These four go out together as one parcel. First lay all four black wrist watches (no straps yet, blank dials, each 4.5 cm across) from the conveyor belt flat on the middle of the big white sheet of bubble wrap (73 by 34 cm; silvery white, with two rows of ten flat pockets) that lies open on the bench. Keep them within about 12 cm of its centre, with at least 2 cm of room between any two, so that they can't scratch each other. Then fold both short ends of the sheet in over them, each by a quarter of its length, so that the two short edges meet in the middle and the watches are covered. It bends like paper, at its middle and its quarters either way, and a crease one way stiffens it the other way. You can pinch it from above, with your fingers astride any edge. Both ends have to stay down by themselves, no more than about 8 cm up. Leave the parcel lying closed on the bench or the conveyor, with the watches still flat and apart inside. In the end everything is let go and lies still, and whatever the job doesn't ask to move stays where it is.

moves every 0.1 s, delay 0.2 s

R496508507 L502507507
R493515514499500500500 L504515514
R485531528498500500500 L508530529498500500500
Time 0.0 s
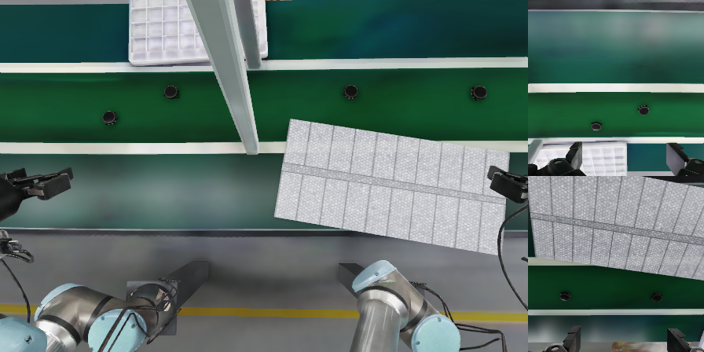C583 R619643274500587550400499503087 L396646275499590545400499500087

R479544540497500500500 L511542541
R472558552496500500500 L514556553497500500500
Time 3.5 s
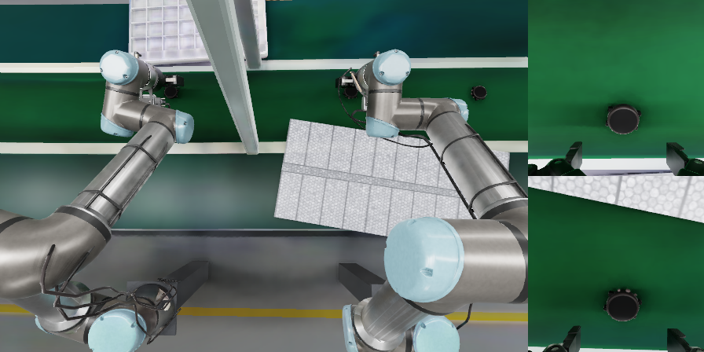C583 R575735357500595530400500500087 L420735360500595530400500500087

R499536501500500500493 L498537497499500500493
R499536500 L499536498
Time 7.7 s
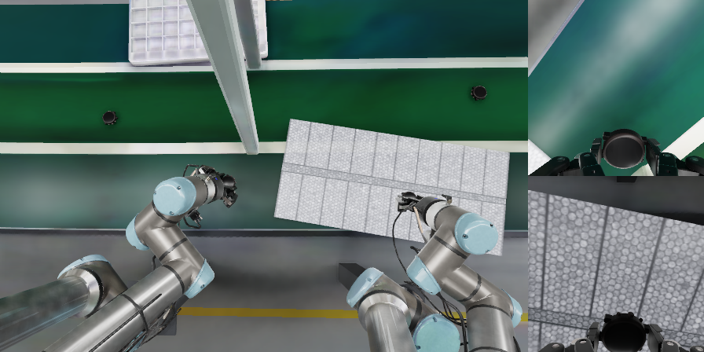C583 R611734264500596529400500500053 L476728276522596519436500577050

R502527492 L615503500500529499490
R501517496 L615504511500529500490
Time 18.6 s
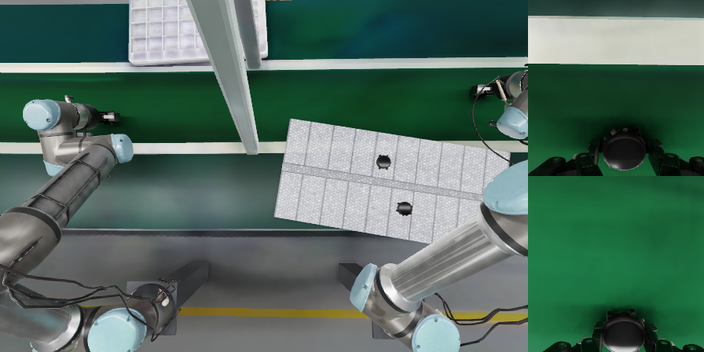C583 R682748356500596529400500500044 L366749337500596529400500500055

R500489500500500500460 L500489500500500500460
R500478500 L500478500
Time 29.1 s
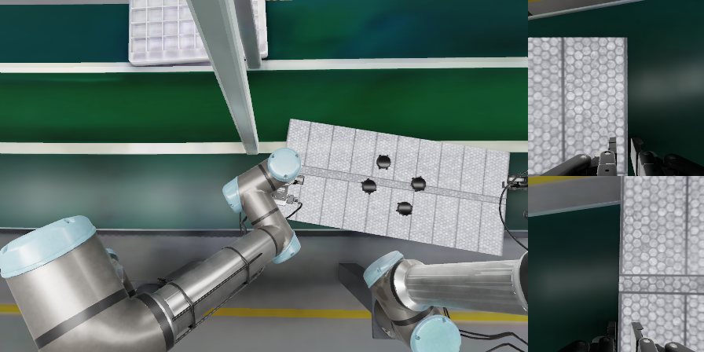C583 R696746276499600500401499517014 L514746281500600500402500517013

R500500500500500499492 L500500500500500500492
R500500500500500499492 L500500500500500500492
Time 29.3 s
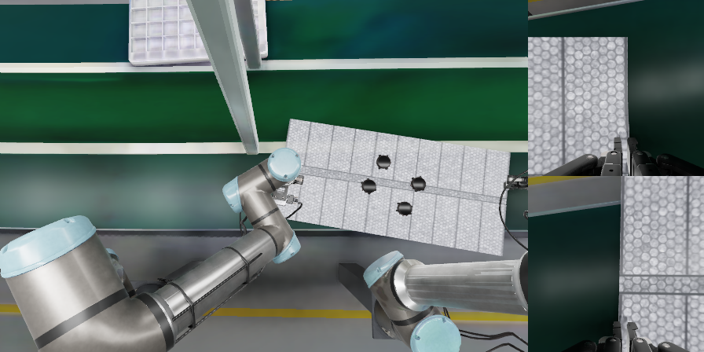C583 R696746276499600500401499517008 L514746281500600500402500517008

hold
R500492500 L501493500
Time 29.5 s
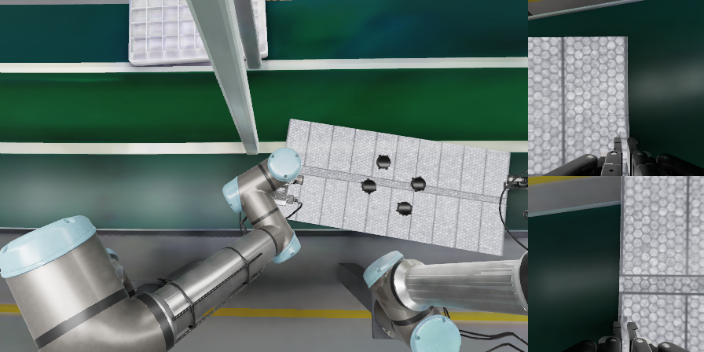C583 R696746276499600500401499517008 L514746281500600500402500517008

R499485500 L501486500
R497471501 L503471499
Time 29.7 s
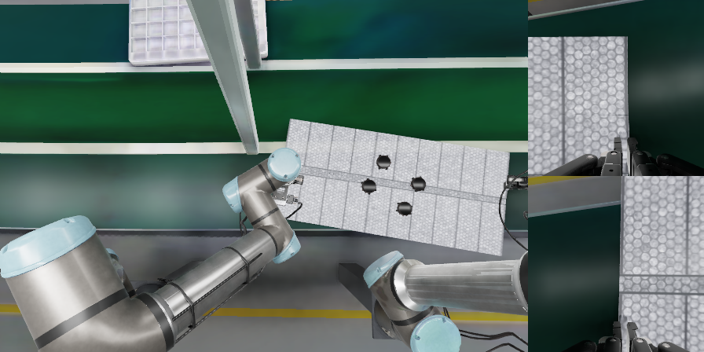C583 R696746276500600500401500517008 L514746281500600500402500517008

R495458501 L506456499
R488441503499500502492 L514439497501500499492
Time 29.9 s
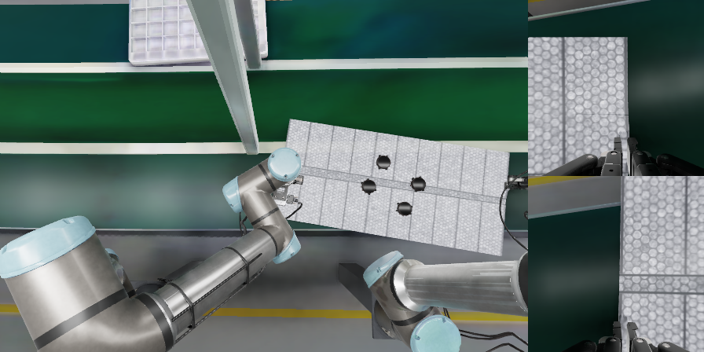C583 R696745275500600500401500517008 L514746281500600500402500517008

R481427505 L521425496502500498492
R468418507499501506492 L534416493501500494492
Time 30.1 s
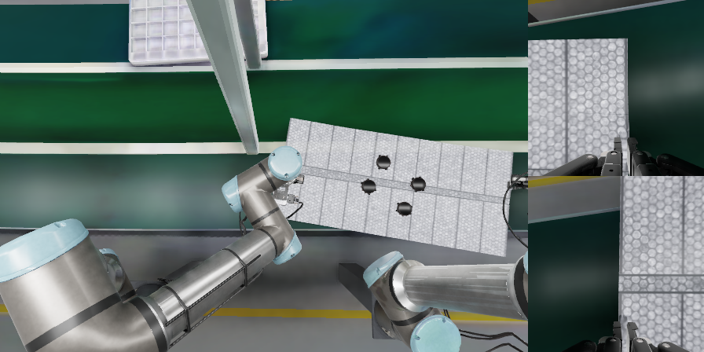C583 R695740276500600500401500517008 L515741281500600500402500517008

R458413509500501509492 L543411491501501491492
R445416512501501511492 L556414488500501489492
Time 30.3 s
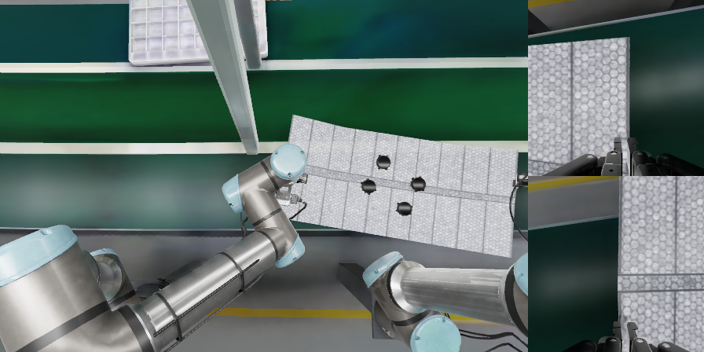C583 R693732276499600499402499517008 L517733281500600500402500517008

R435420513501501513492 L565418486499501487492
R425431515502502513492 L575429484499502486492
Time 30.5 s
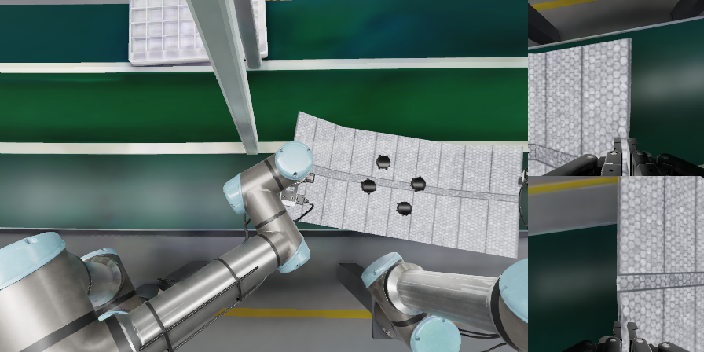C583 R689722277496600499402496518008 L522723280503600500402503518008

R418441516502502514492 L582439483498502486492
R411456517502502514492 L588455481498502486492
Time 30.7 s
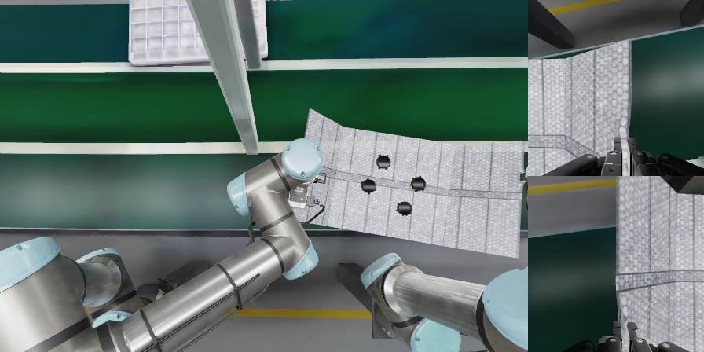C583 R681712279491600499402491518008 L529713278509600500402508518008

R407469518502502514492 L592469480498502486492
R405487519503502514492 L595487480497502486492
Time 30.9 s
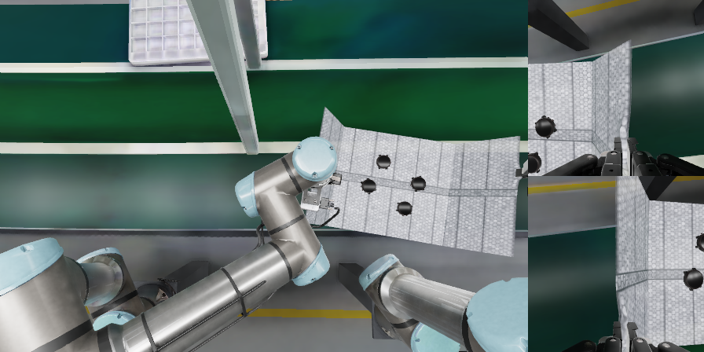C583 R672705281485599500403485519008 L539705276515599499403514519008

R404501519503502514492 L597501480497502486492
R406519518503502514492 L595518480497502486492
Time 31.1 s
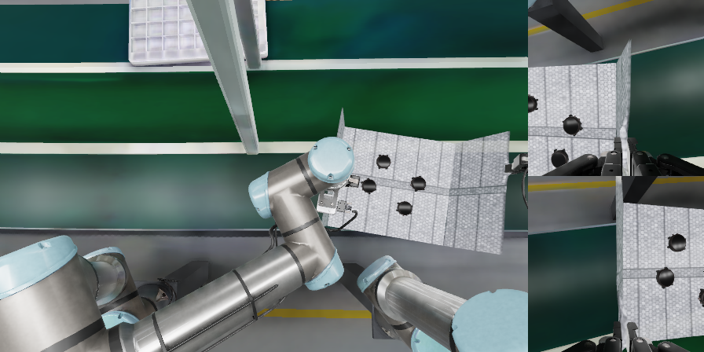C583 R661700283480598501404480519008 L550701274520598498404520519008

R408533517503502514492 L593532480497502486492
R414549516503502514492 L586548481497502486492
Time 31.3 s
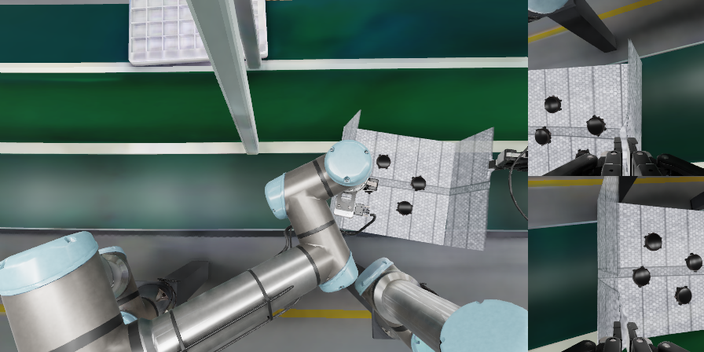C583 R649700285474597503406474520008 L561701272526597497405526520008

R420561515504502514492 L581560482496502486492
R432567513503501511492 L568566485496501489492
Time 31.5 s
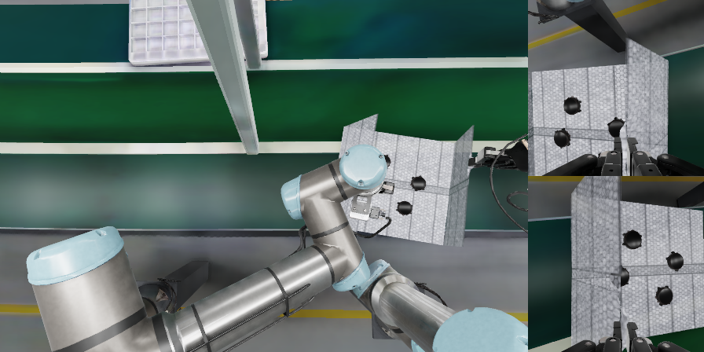C583 R638704287469595504407468520008 L572704270531595495407532520008

R442569511503501509492 L558569487497501491492
R456563508502501506492 L544564490498501494492
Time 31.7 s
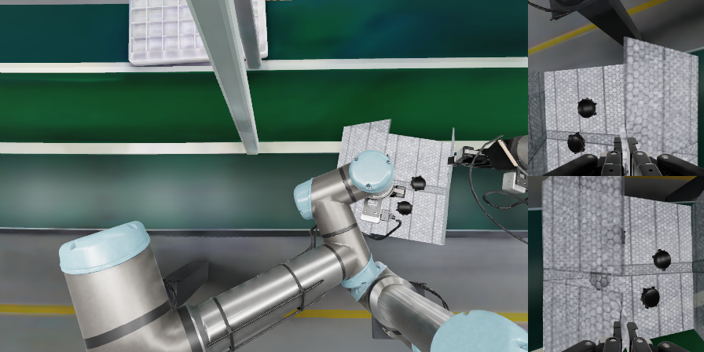C583 R629710289463593506409463521008 L582711268537593494409537520008

R467558506501500504492 L533558492498501497492
R478546503 L522546494
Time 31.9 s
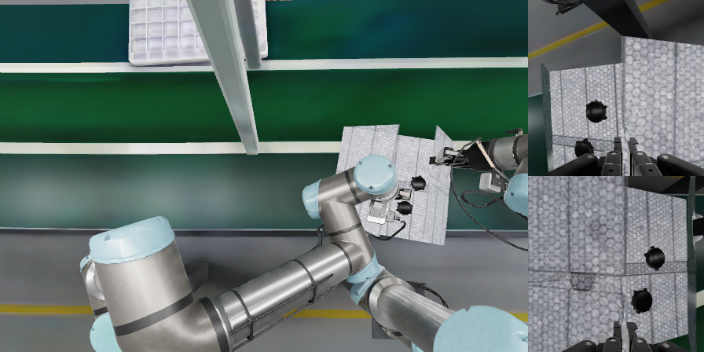C583 R621719291459591508411459520008 L590719266541591492411541520008

R485535502 L515536495
R491523501 L509524497
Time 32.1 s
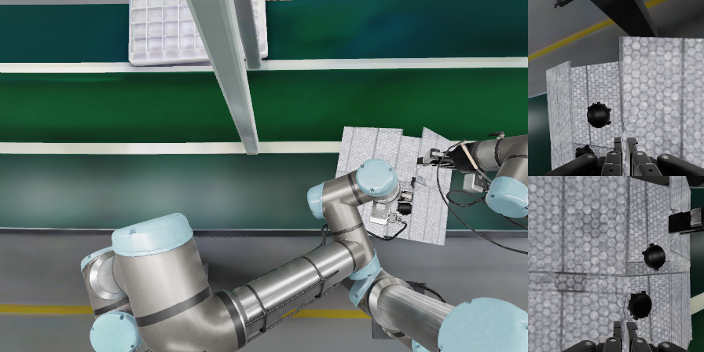C583 R617726292458590508412457520008 L594726265542590492412543520008

R495514501 L505514497
R497508500 L503507498
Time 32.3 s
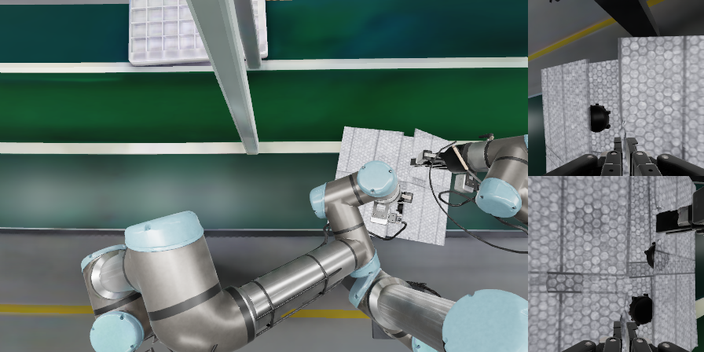C583 R615730292457590508412457520008 L596731265542590491412543520008

R499504500 L502503498
R499502500 L501502498
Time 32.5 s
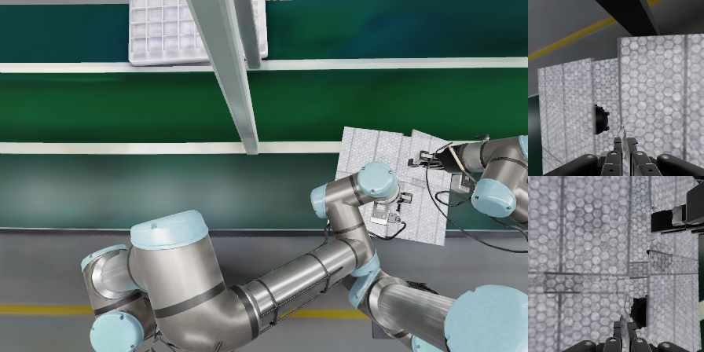C583 R614732292457590508412456520008 L596733265542590491412543520008

L501501498
hold
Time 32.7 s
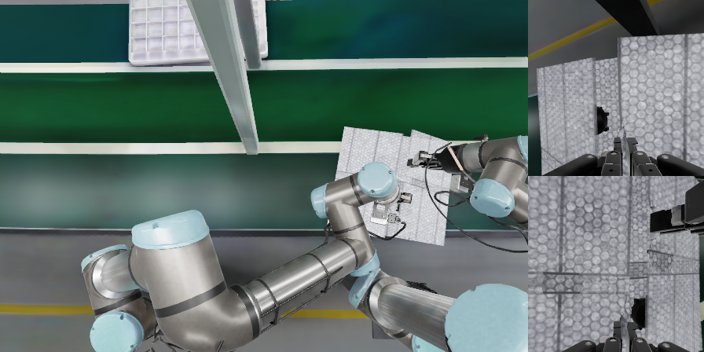C583 R614733292457590508412456520008 L597734265542590491412543520008

hold
R500500500501500500540 L501500499500500500540
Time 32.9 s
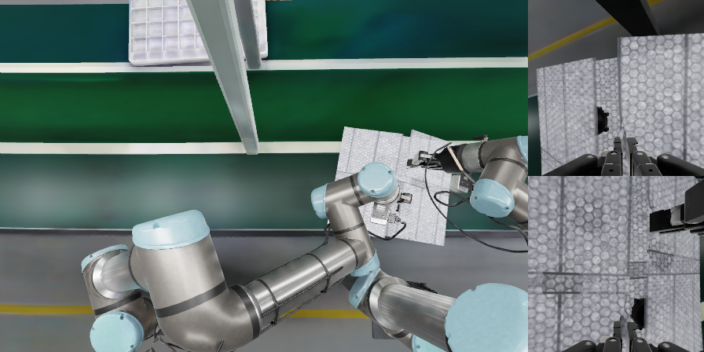C583 R614733292457590508412456520008 L597734265542590491412543520008

R500500500501500500540 L500499500500500500540
R502495500501500500540 L498495501500500500540
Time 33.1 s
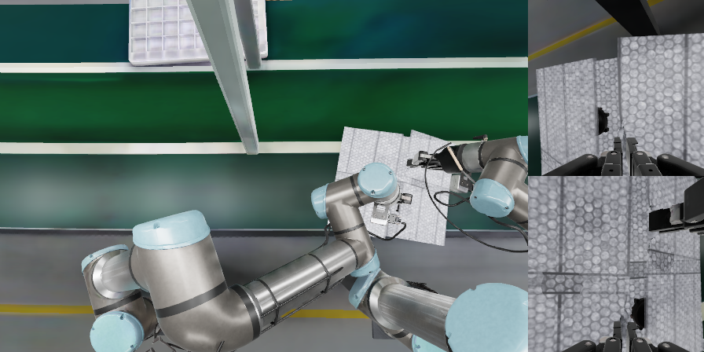C583 R614733292457590508412456520008 L597734264542590491412543520008

R504491500500500500540 L497491501500500500540
R511477498500500500540 L490477502500500500540
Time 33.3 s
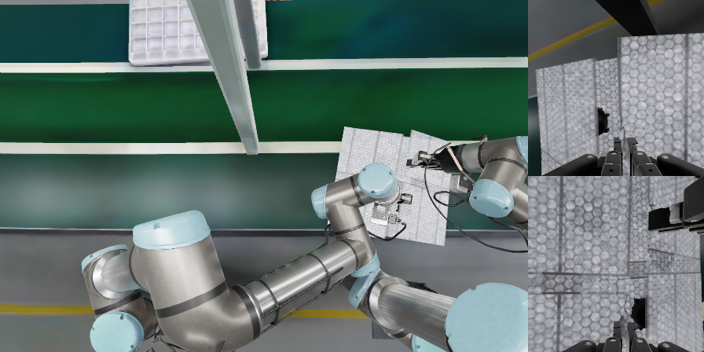C583 R614733292457590508412456520013 L597734264542590491412543520013

R517464497500500499540 L483464503500500500540
R533449493500500499540 L468449505500500500539
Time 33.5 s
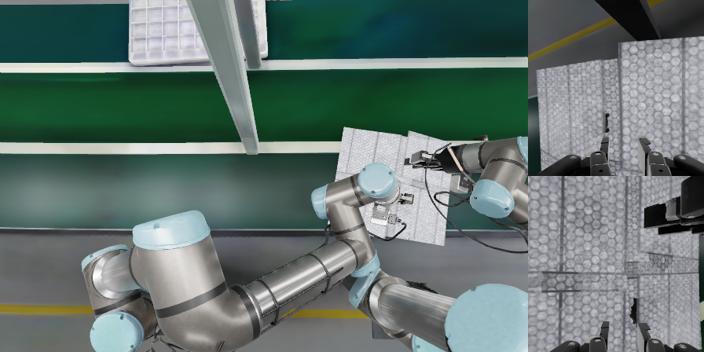C583 R614733292457590509412456520040 L597733264542590491412543520041

R546437489500500499539 L454437507500499500540
R562436484500500500534 L438435507501499500533
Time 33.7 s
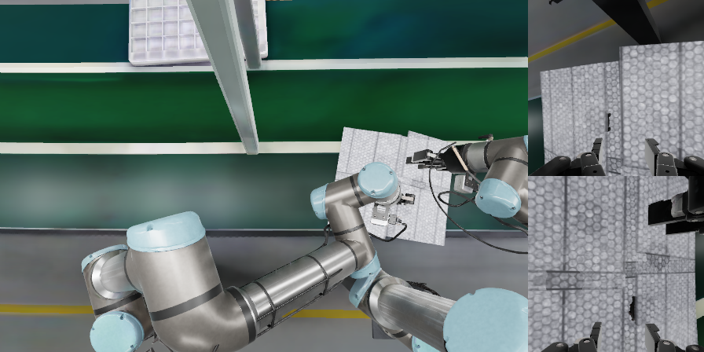C583 R616729292457590509412456520051 L595730264542590490412543520051

R573437479500500500521 L427436507501500500519
R574446478500500500506 L424445507501500500505
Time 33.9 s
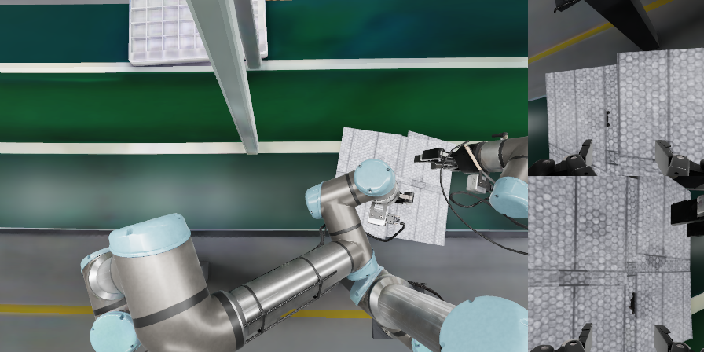C583 R621722291457590509412456520074 L590723265542590490412543520075

R572453477 L425453506
R563462480 L435462505
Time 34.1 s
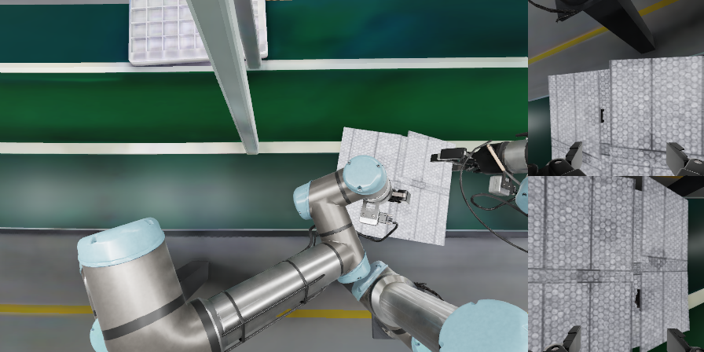C583 R629714289457590509412456520087 L582715265542590491412543520087

R554469482 L444469505
R541477487 L458477504
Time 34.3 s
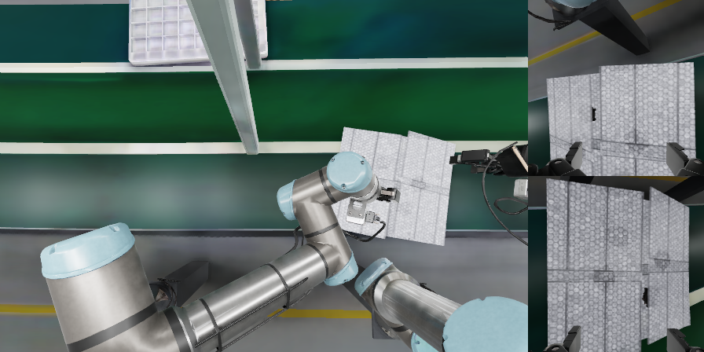C583 R638709286457590509412456520087 L573709266542590491412543520087

R530483490 L469483503
R519490494 L480489502
